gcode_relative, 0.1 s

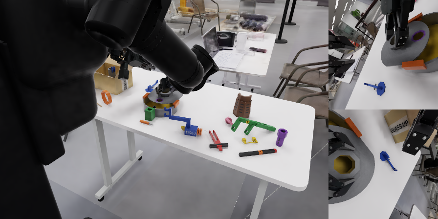R 559 62 70, 44 56 -70, 79 -61 1, 62. L 582 162 167, 73 -37 -58, 8 89 -46, 23. Camera -345 -555 631, 70 48 -52, 56 -83 -1

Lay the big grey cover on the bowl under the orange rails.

T1 G91 G1 X-7.4 Y-1.0 Z0.1 A0.0 B0.0 C0.0 S21.0
T2 G91 G1 X0.0 Y0.0 Z0.0 A0.0 B0.0 C0.0 S22.3
